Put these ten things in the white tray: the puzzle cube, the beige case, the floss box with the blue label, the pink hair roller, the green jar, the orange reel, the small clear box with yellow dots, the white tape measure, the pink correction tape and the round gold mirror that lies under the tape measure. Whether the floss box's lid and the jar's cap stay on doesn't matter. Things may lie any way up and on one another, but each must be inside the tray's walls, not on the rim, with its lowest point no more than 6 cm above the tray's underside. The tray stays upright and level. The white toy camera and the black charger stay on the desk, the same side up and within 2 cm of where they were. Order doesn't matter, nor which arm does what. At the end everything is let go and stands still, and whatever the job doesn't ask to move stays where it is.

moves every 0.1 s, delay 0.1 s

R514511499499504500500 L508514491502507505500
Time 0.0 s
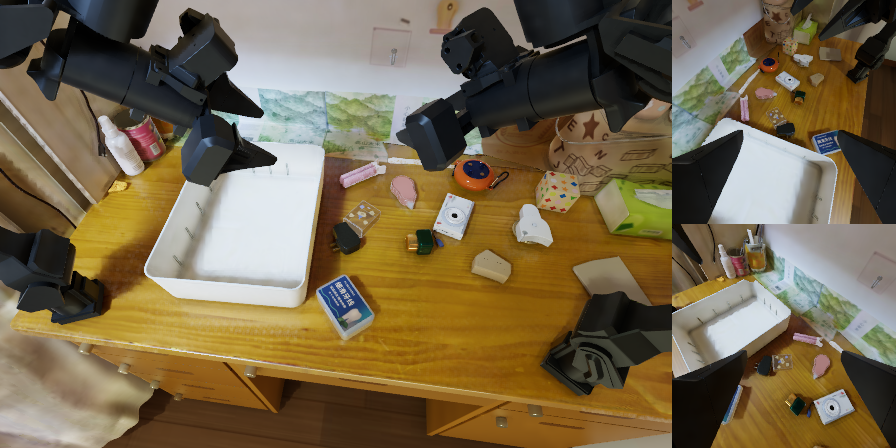C554 R525573342449566555572498569087 L477573334572565523528503404087

R527522498498507500500 L516528483504513510500
R541533497495513499500 L521537476506522515500
R549538497494518498500 L523539475508527519500
R552541496493522498500 L522537476509529520500
R553542496492524498500 L519536477509529521500
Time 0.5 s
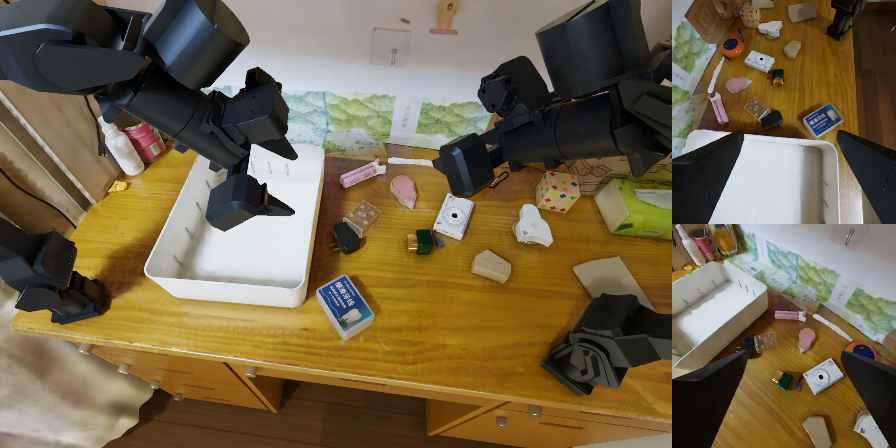C554 R543587340462571559584501554087 L485588325560579508495514401086

R553541496492526498500 L518533478508529520500
R553541495492526498500 L518532479508529520500
R553541495492525498495 L518532479508529520500
R553540496493525499495 L519533478509529520500
R551539496494521499500 L521536477509529520500
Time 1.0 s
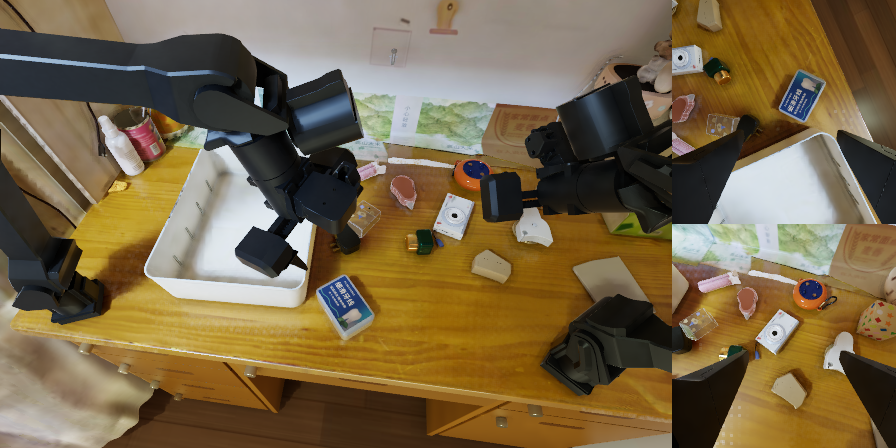C554 R573609337494581558600501508079 L495607313525597497437514423086

R550538496495519498500 L522539476509529520500
R540530496496513499500 L519534479506521515500
R530523497498508499500 L516527483504515510500
R515512499499503499500 L509514491502506505500
R504504500 L503504498
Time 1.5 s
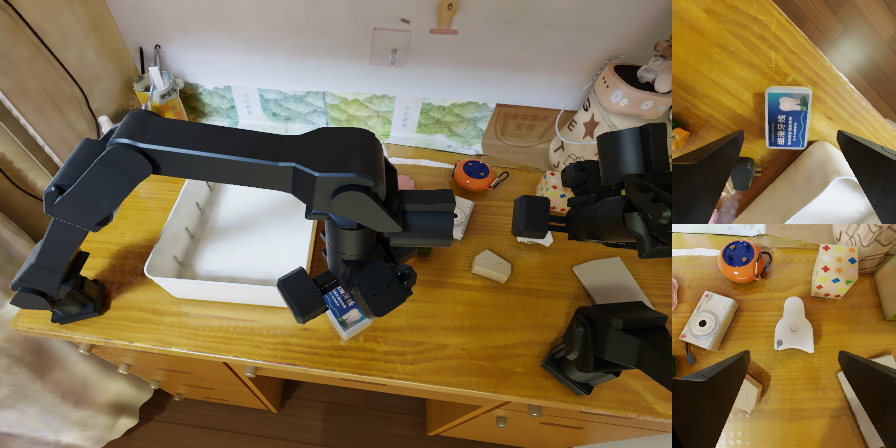C554 R590623335507585553599500488082 L503623304500600501413501450086

hold
hold
hold
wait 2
L500515501
L501530501
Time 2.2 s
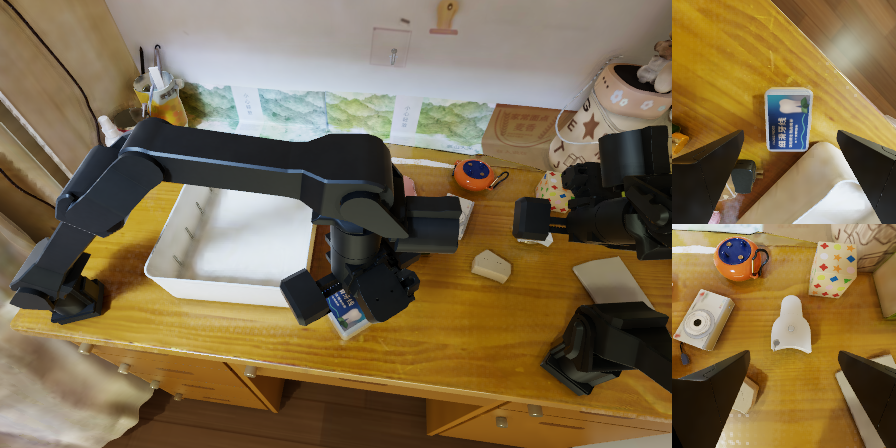C554 R590623335507585553599500488082 L503624304501600502414501449086

L500539501
L501538500
L501529500
L501521500
L500510500500501499460
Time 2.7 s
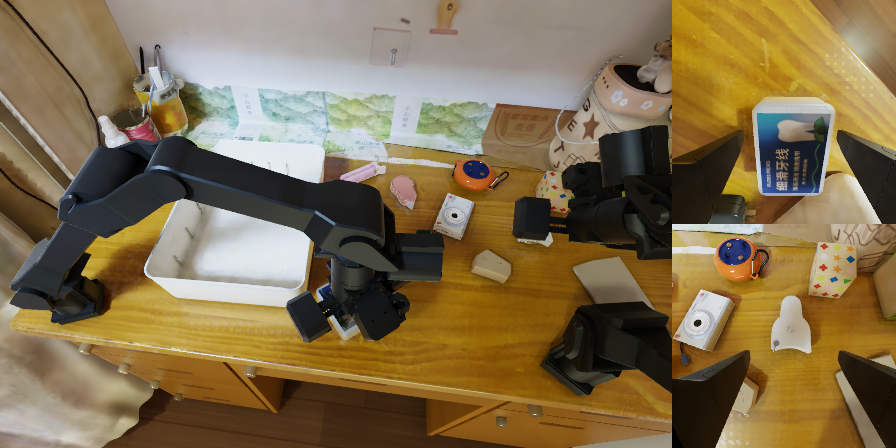C554 R590623335507585553599500488082 L503640304500600502414501449086

L499503500500501499460
L500500500500500500460
L500499500500500500460
L500499500500500500460
L500500500500500500460
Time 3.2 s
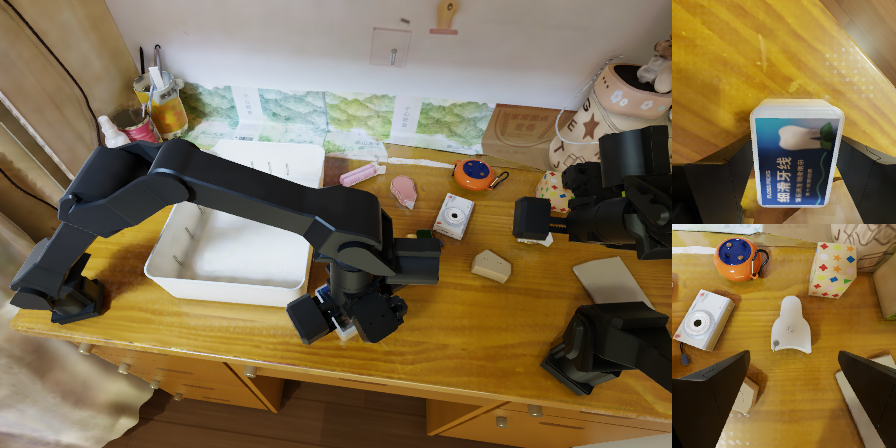C554 R590623335507585553599500488082 L503641304501600502414502449058

L500483500
L499465500
L499452500
L498449500
L499469500
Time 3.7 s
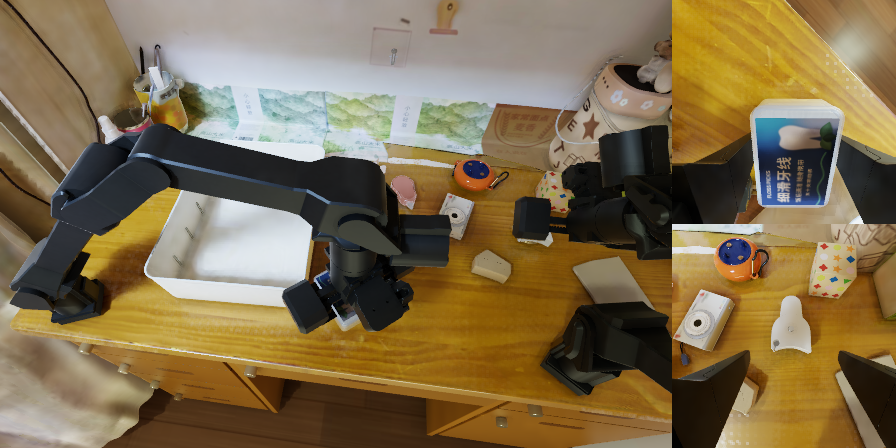C554 R590623335507585553599500488082 L503625304501600502414502449058

L499490500
hold
hold
hold
hold
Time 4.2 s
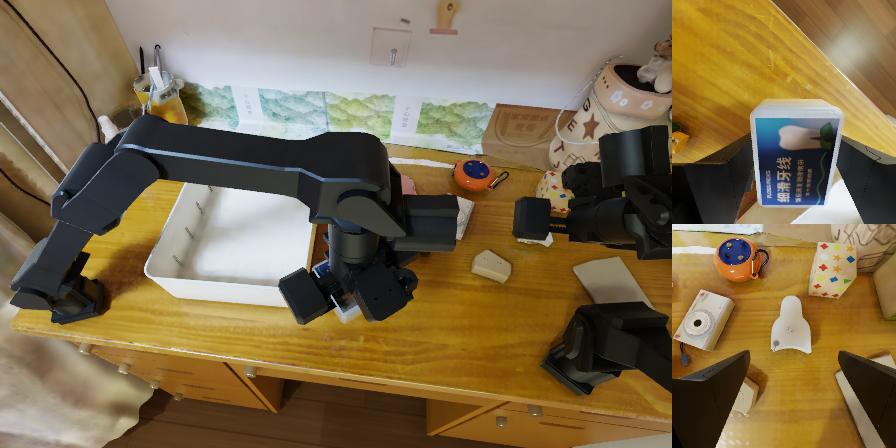C554 R590623335507585553599500488082 L503622304501600502414502449058

L498486501
L496470502500501499490
L483464513497488498490
L470468523494474499490
L461480532493465501490
L456490534493464502490
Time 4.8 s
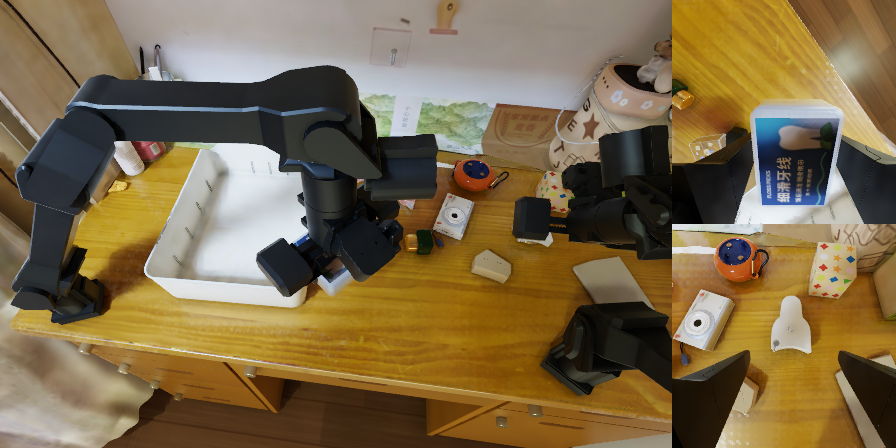C554 R590623335507585553599500488082 L495609311502600498427500431058

L458498533492464501490
L461501531492463500490
L467513525492463500490
L471527522493464500490
L484545511496478500490
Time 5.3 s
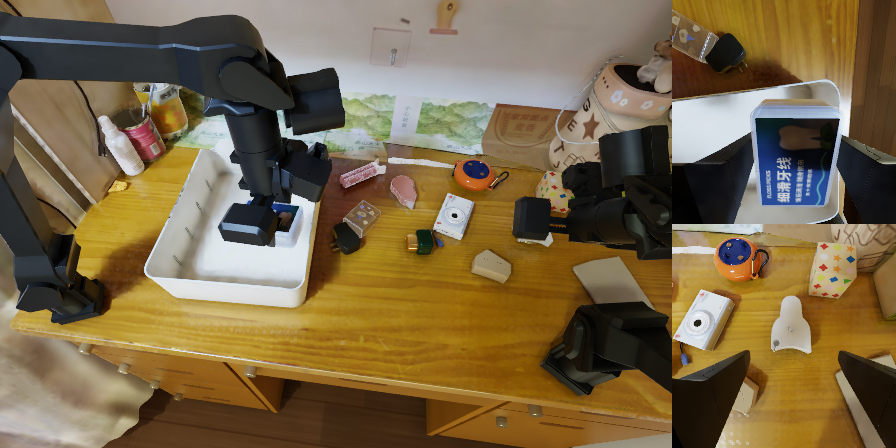C554 R590623335507585553599500488082 L475610325506599489483490402058

L495556503498491500490
L502553497
L502545497
L503531498
L501523498
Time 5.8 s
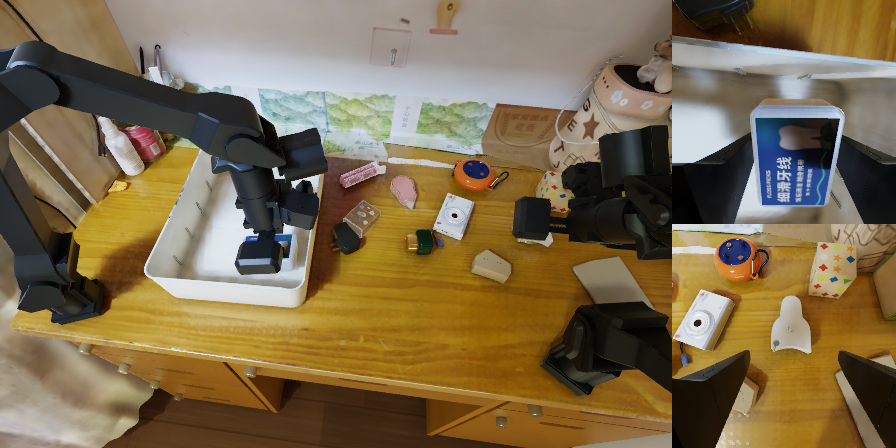C554 R590623335507585553599500488082 L473635326508599487496487401058

L501511499500500500521
L500505500500500500521
L501500500500500499520
hold
hold
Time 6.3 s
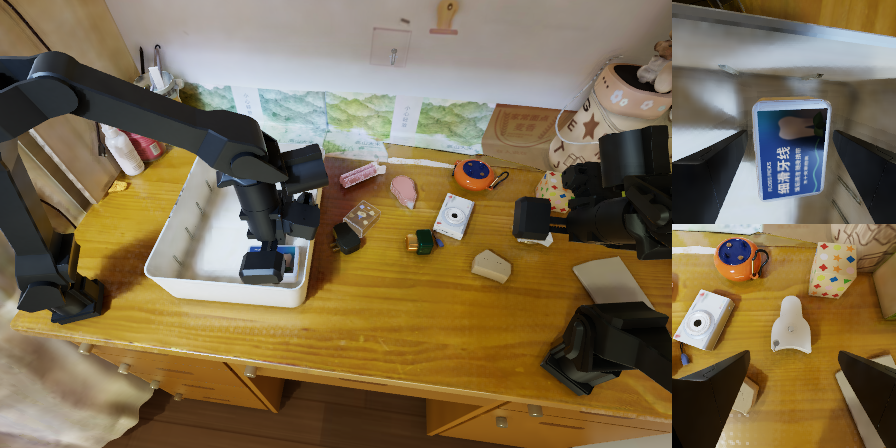C554 R590623335507585553599500488082 L473638326508599487496487401077

hold
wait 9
L500482500
L500462500
L501443501
L500435500
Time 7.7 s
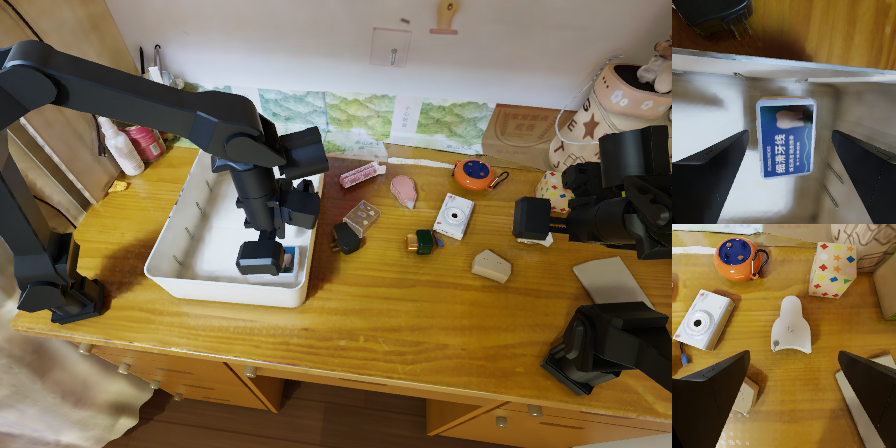C554 R590623335507585553599500488082 L473625326508599487496487401077

L523447504502499494500
L544463509504498488500
L560491512506497485495
L565509513506497484495
L566520513505498485494
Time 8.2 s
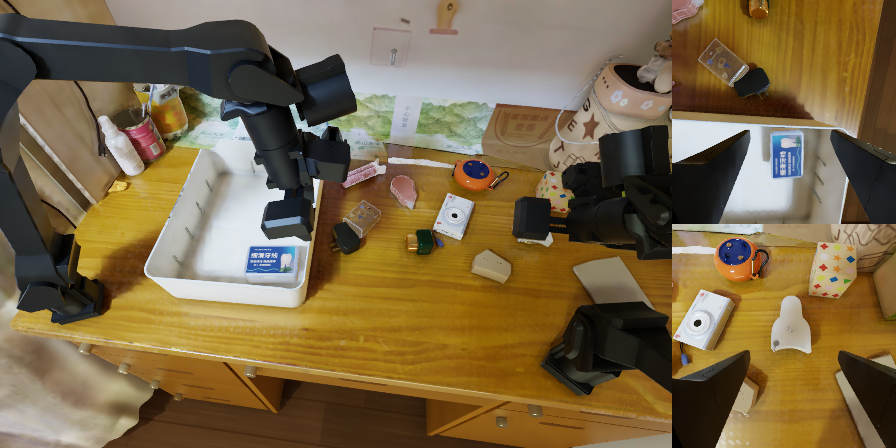C554 R590623335507585553599500488082 L495612330527596494498495400069

L566519514505498484500
L565518513505498486495
L564518512504498488500
L550514511503498491500
L539510509502499494500
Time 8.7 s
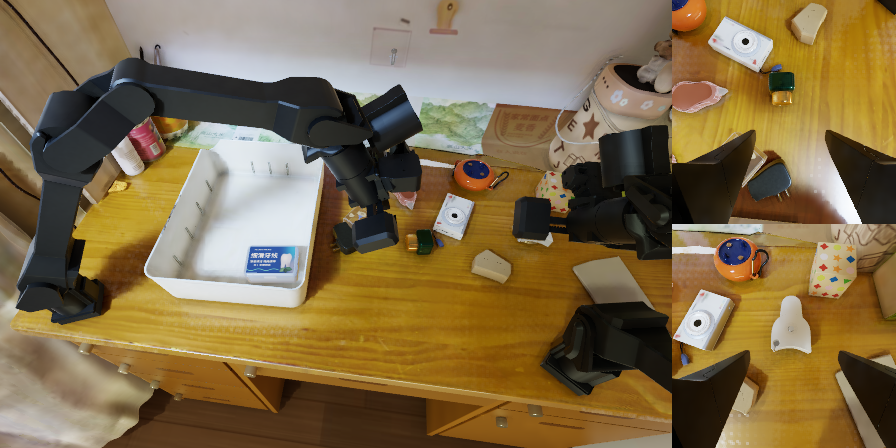C554 R590623335507585553599500488082 L526622336547588502500502400064

L520506504
L507502501
hold
hold
L508514500
L516527500500499500500
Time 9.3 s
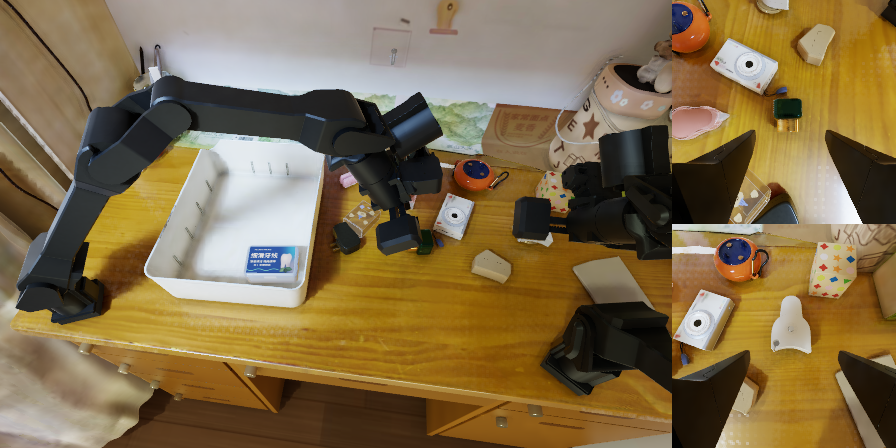C554 R590623335507585553599500488082 L531624337549587502501502400064

L520535500
L520533501
L515524501
L511518500
L506508501501500500460
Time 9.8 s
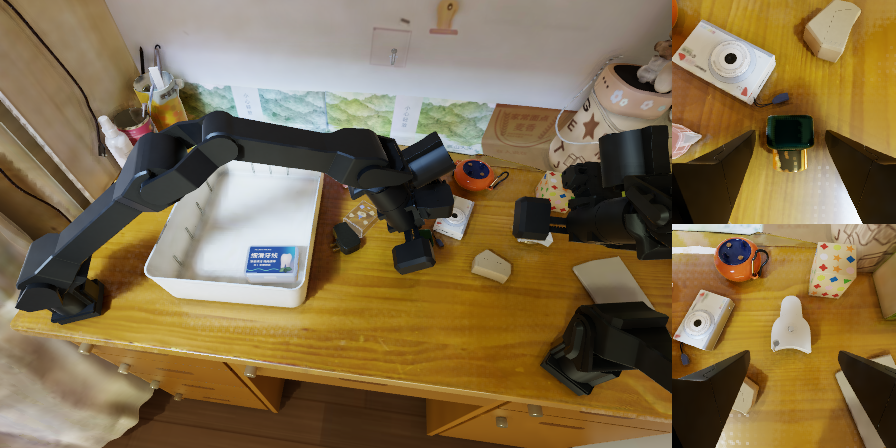C554 R590623335507585553599500488082 L539640337549587503502502400064

L502503500501500500460
L500501501500500500460
L500500500499500500466
L500500501500500500466
L500500500500500500466
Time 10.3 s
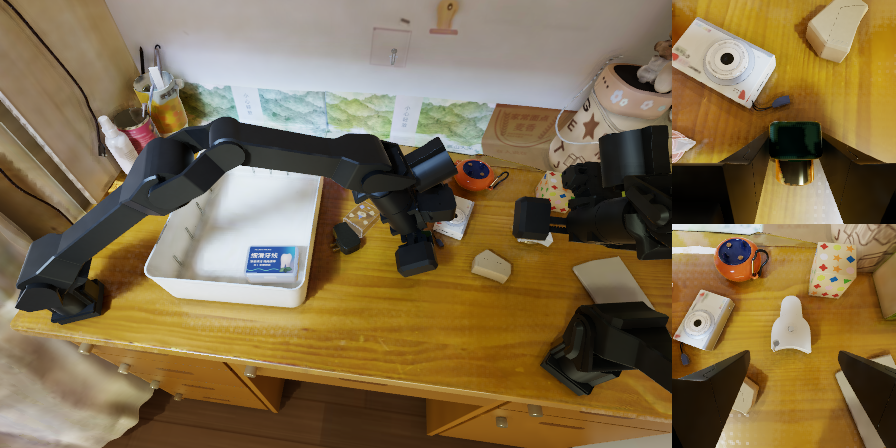C554 R590623335507585553599500488082 L540640337549587503502503400035

L494484500
L490468501
L486455501
L485451502
L490470501
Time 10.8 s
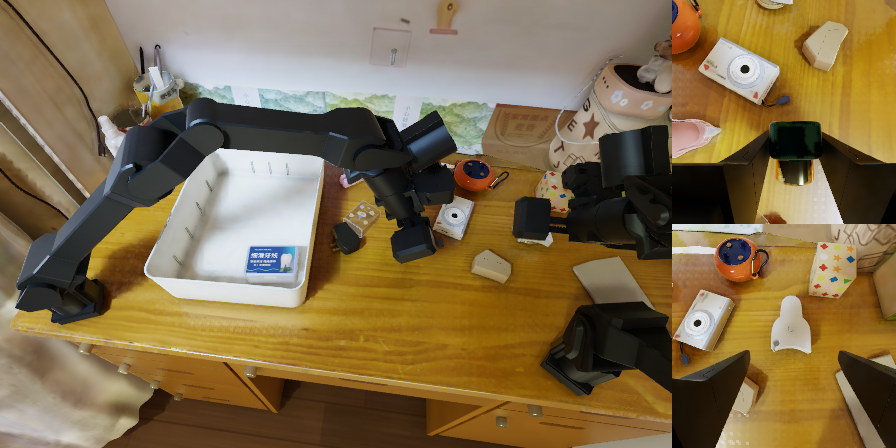C554 R590623335507585553599500488082 L535625338549587503502503400035

L498489500
hold
hold
hold
hold
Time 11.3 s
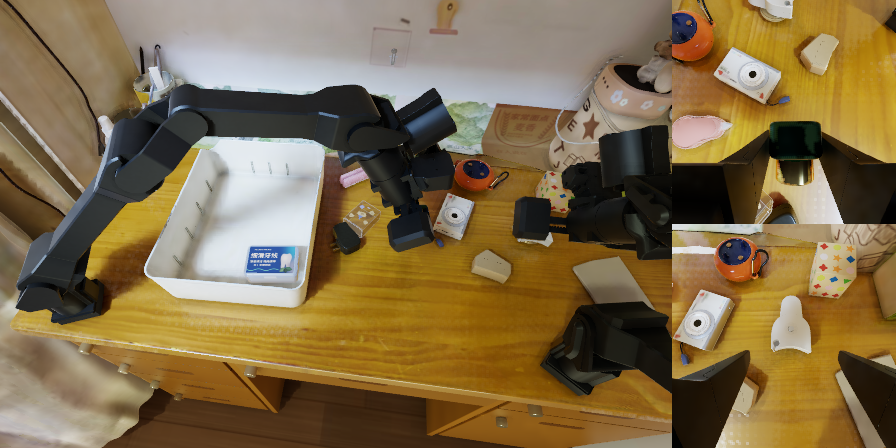C554 R590623335507585553599500488082 L535623338549587503502503400035

hold
L492487501
L484475501
L463474503500498500490
L446480506500496500490
L435492508500496500490
L433495510500496500490
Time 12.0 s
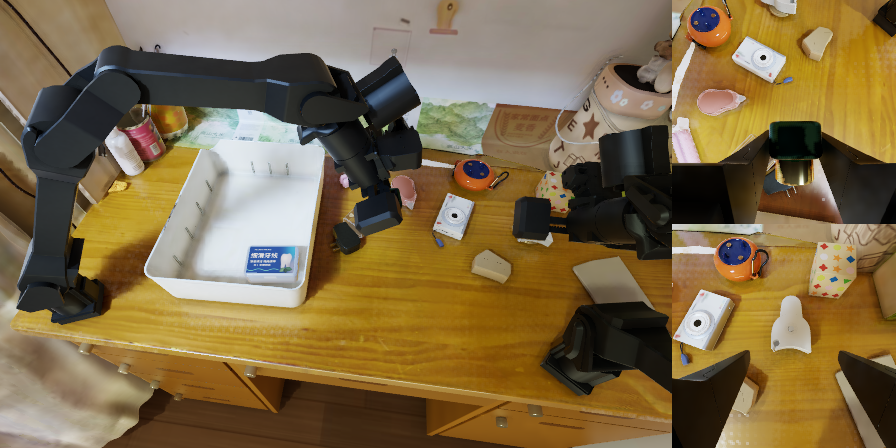C554 R590623335507585553599500488082 L515612340549587505506502400035

L430499510500495500490
L430498509500495500490
L433506509500495500490
L436515510501495501490
L463538508500496501490
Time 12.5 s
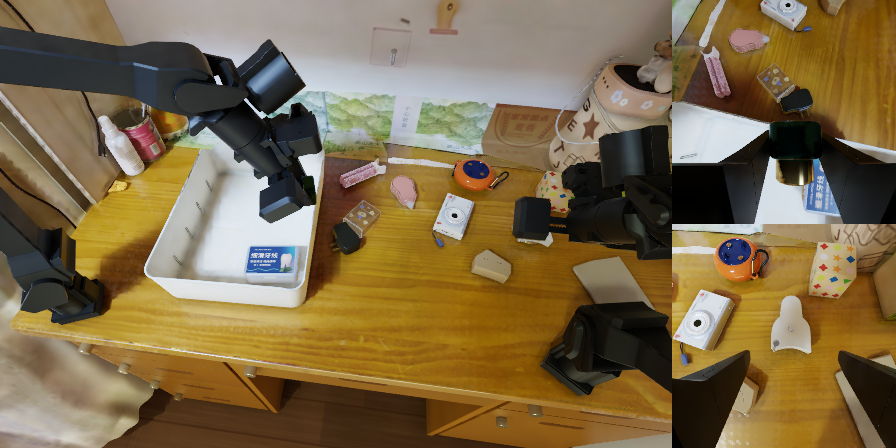C554 R590623335507585553599500488082 L484612344548587509513502401035

L491556506
L507556504
L510546503
L509532501
L507524501
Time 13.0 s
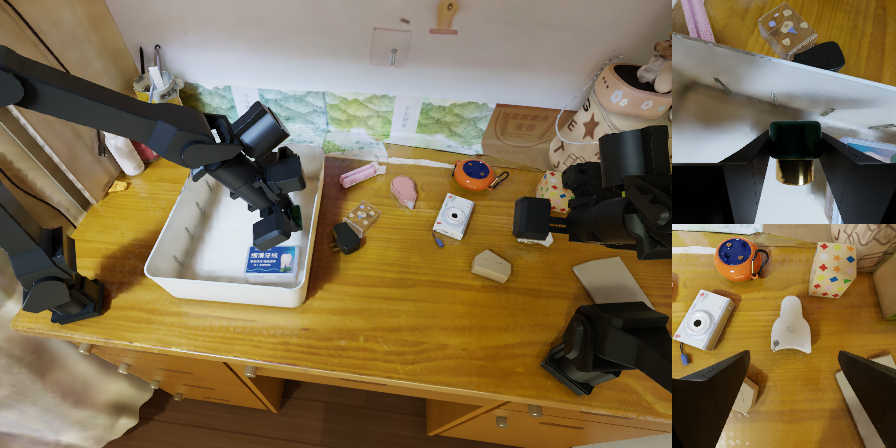C554 R590623335507585553599500488082 L481636346548587510515503401035

L503512501501499500519
L501505501500499500519
L500501500500500500519
hold
hold
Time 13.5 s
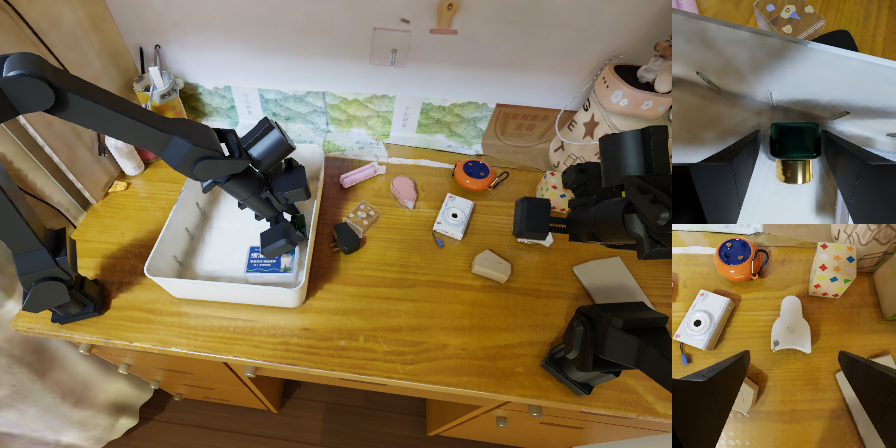C554 R590623335507585553599500488082 L481639347548587510516503401053

hold
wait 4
L500480500
L499460500
L501439502
L500432502
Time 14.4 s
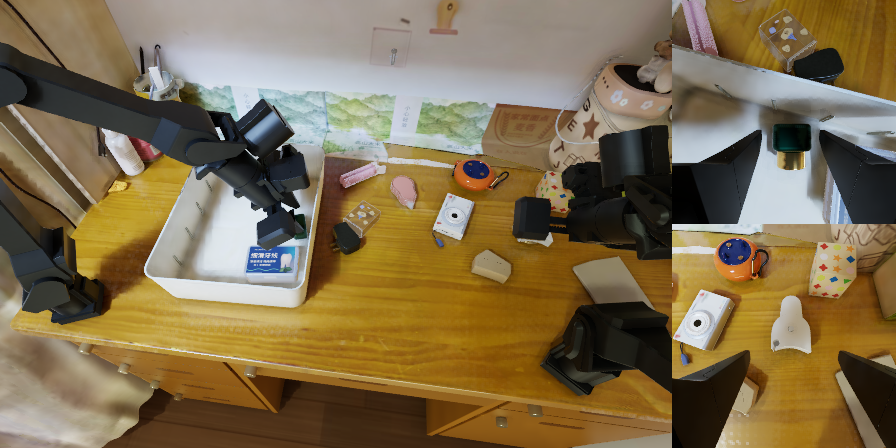C554 R590623335507585553599500488082 L481629347548587510516503401053

L514443519499493502500
L527460536498485504500
L537489550497482506500
L540508554498483506500
L541521554498486505500
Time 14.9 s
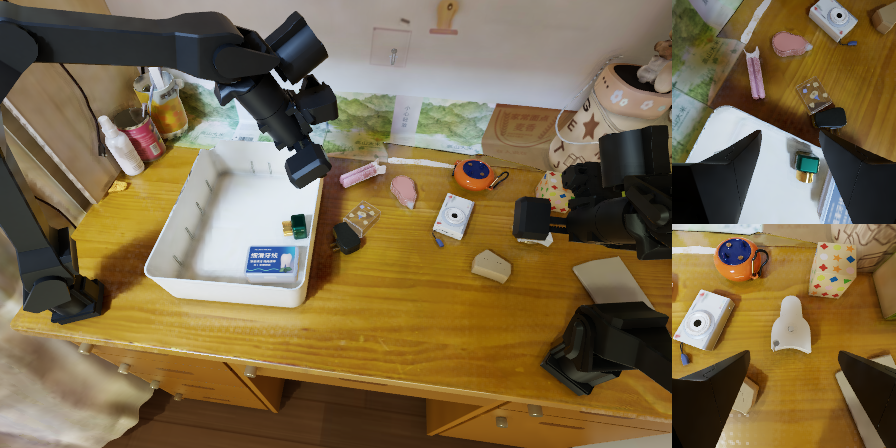C554 R590623335507585553599500488082 L496612364538591516535502407053

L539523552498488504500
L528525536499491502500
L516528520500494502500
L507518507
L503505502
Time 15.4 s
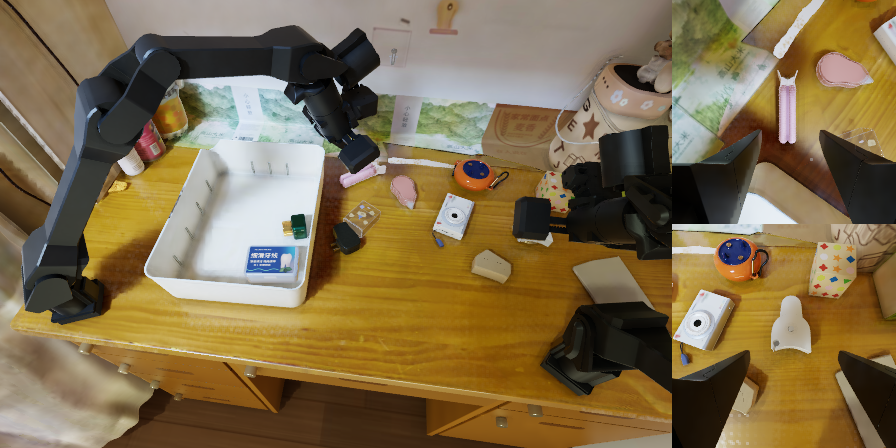C554 R590623335507585553599500488082 L507625380530593520548503413053

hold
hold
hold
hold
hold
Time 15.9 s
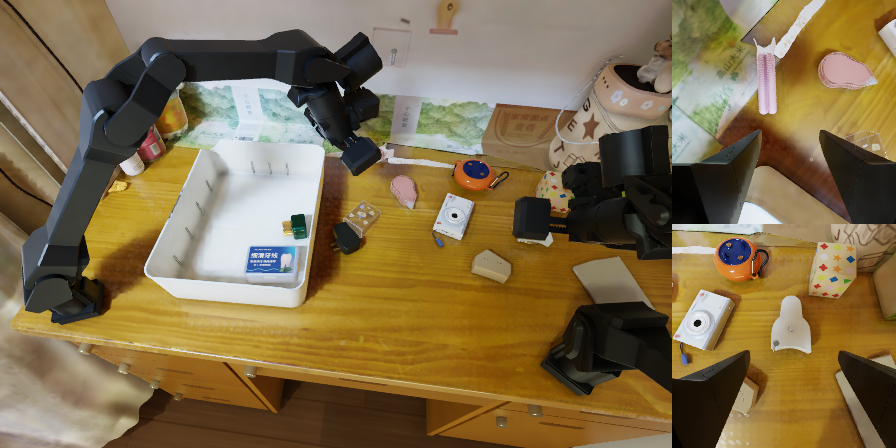C554 R590623335507585553599500488082 L507625380531593520548503413053

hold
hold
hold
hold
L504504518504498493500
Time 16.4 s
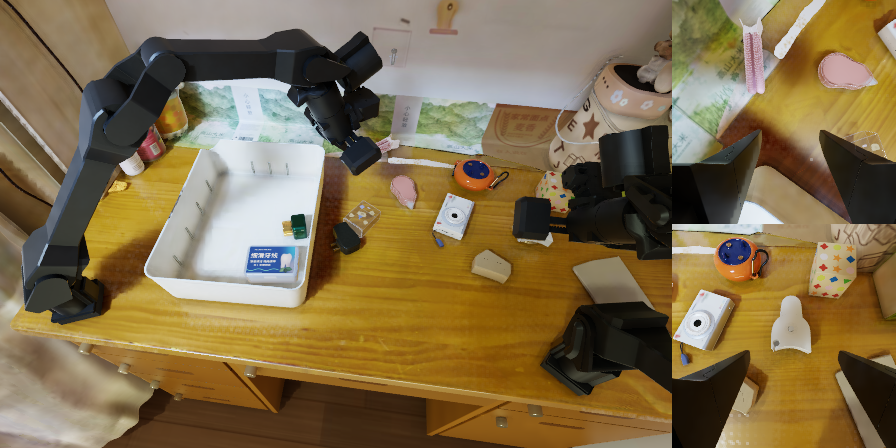C554 R590623335507585553599500488082 L507625380531593520548503413053

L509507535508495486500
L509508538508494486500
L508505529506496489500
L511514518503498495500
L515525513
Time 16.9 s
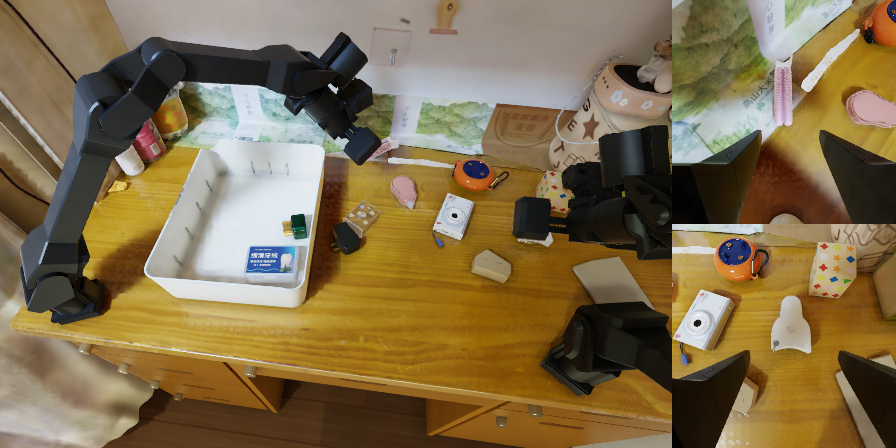C554 R590623335507585553599500488082 L512628395546583533555503417053

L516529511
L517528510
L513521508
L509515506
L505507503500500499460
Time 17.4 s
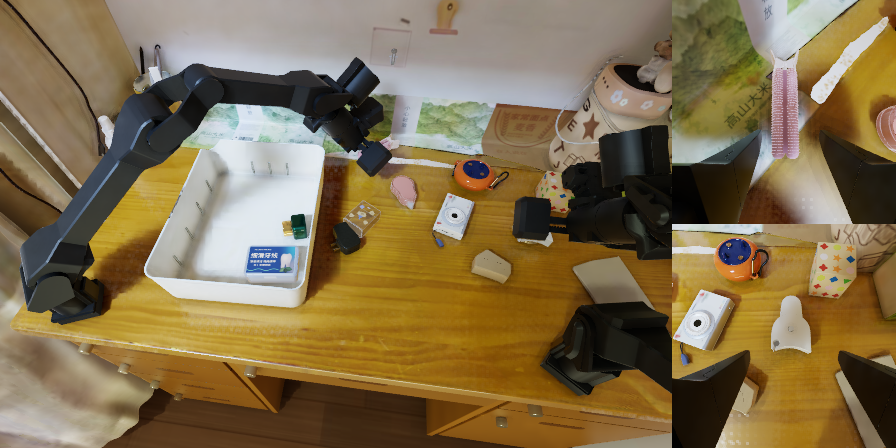C554 R590623335507585553599500488082 L518640398545583532555503416053

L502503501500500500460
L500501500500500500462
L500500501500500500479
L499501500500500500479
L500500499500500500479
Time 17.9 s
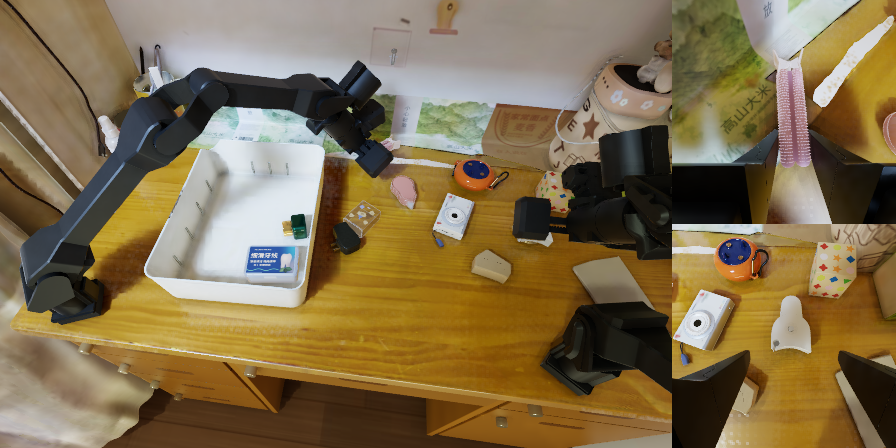C554 R590623335507585553599500488082 L519641399545583532555503417022

L497492497
L496481497
L492469493
L490460491
L490461492
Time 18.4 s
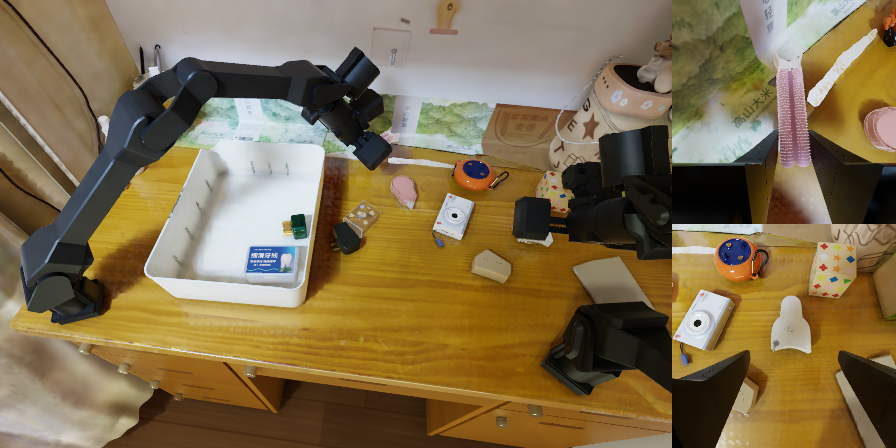C554 R590623335507585553599500488082 L516631397545583532555503417022

L491466494
L495482496
L499494498
hold
hold
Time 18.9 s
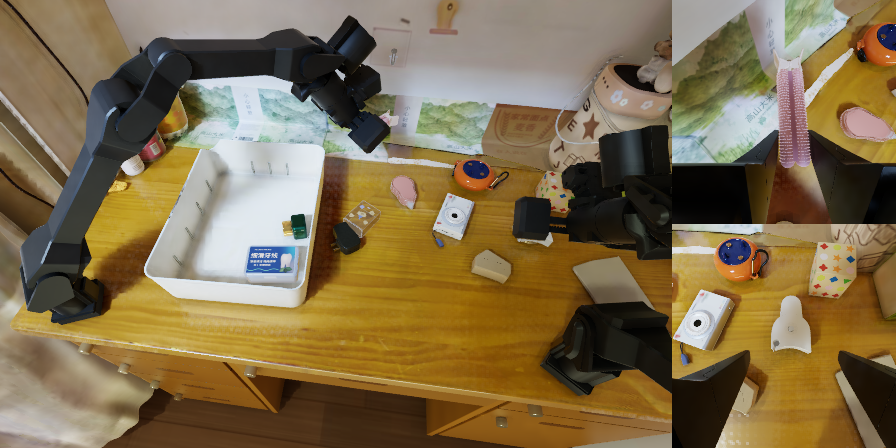C554 R590623335507585553599500488082 L514622395545583532555503417022

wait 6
L493486496
L487473492
L475460482500502501490
L466455473499505502490
L456473462499510505490
L450491455499514507490
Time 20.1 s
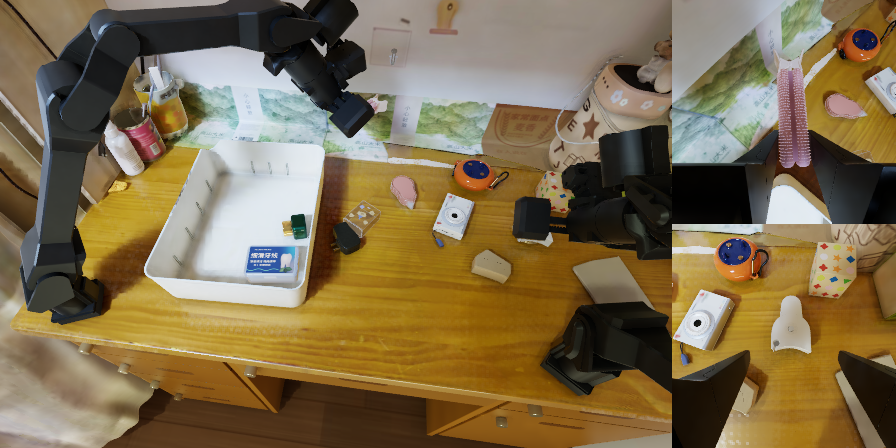C554 R590623335507585553599500488082 L501604385545585529550503414022

L448509451498516509490
L449514450498517509490
L449515450499518510490
L448515450499519510490
L448515450498519510490
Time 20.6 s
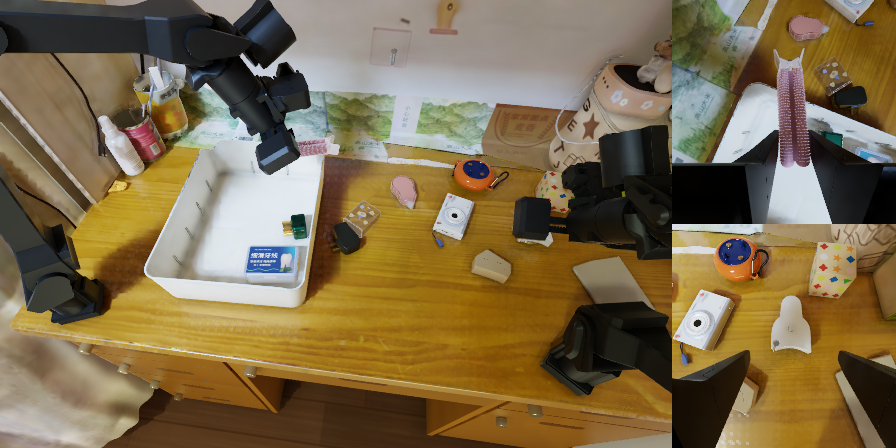C554 R590623335507585553599500488082 L475609360537592514521507402022

L448515450498518510490
L448515450498518509490
L448515449498517509490
L450518451498515508490
L453520453499514507490
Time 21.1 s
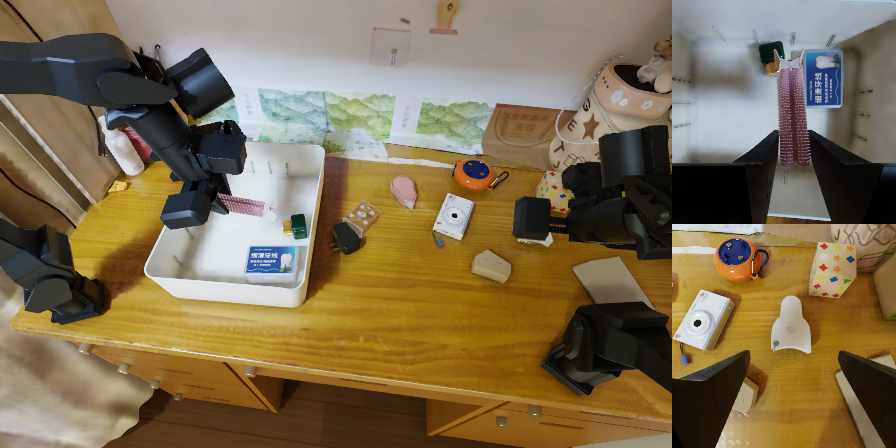C554 R590623335507585553599500488082 L448615335524597501490504401022

L468529466499510505490
L482536478500506503490
L495532490
L502524496
L502513500500500500519
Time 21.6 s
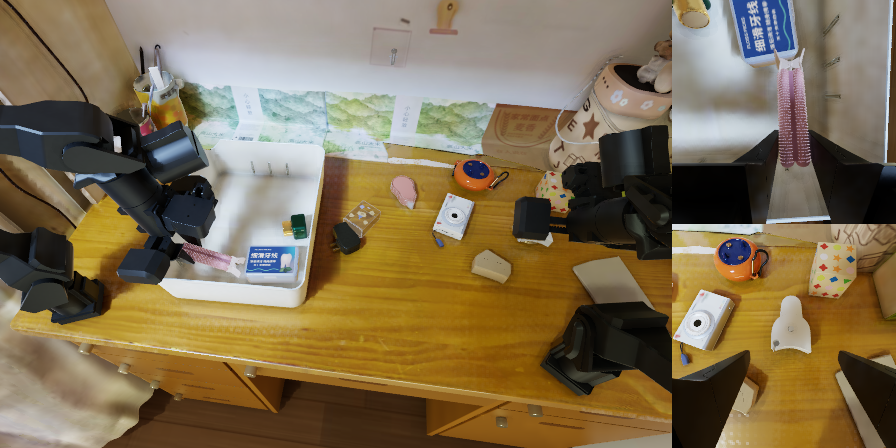C554 R590623335507585553599500488082 L439628325520598499480503402022

L500506500500500500519
L500501500500500500517
hold
hold
hold
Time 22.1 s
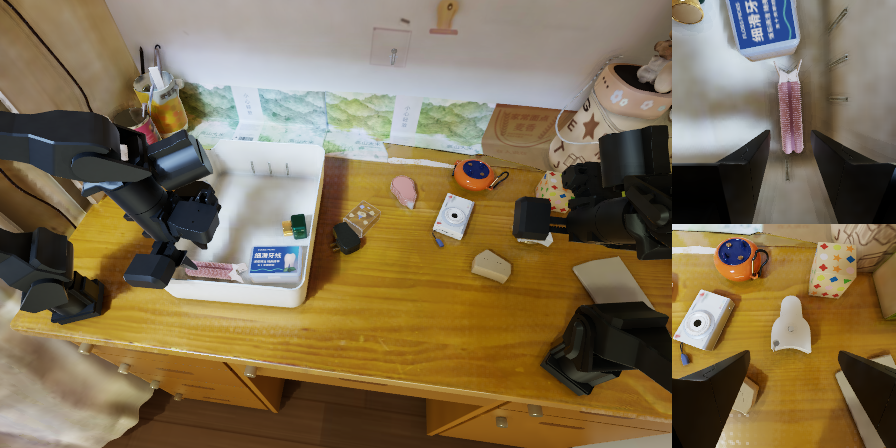C554 R590623335507585553599500488082 L440631325520598499480503402038

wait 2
R501513509 L500479500
R502526517 L499459500
R503532521 L497445486499504499507
R503533521 L494443472499508499507
R503524517 L493460451499516498516
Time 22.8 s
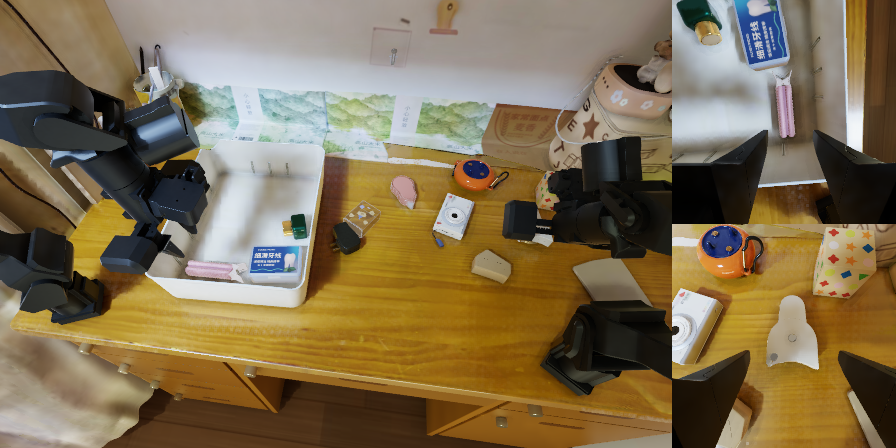C554 R591633341507585553599500487082 L439615322520598498477502403043

R502518512 L489480436499520497513
R501508506500501500460 L484492430498520497515
R501503502500501500460 L480493433498517498507
R500500500500500500460 L482495446499511499509
R500500500500500500460 L485496458499507499500
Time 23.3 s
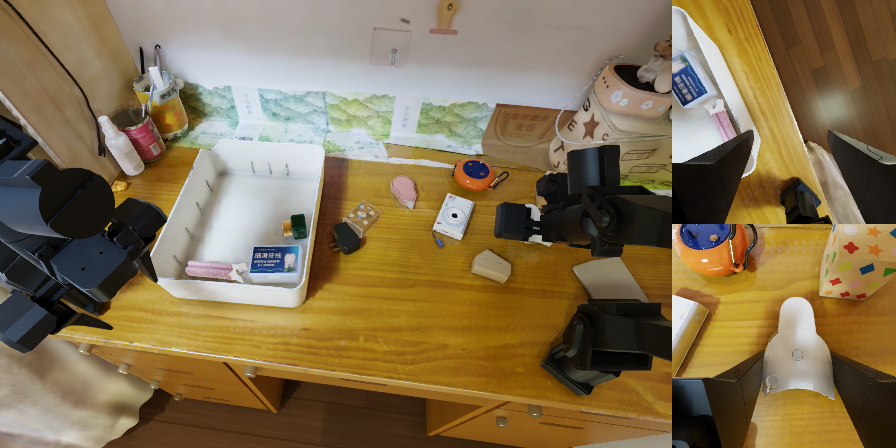C554 R592639346507585553599500487051 L431605289522597488447502415068

R500500501501500500460 L493498480500503499500
R500500500500500500460 L498499493
hold
hold
R496486500
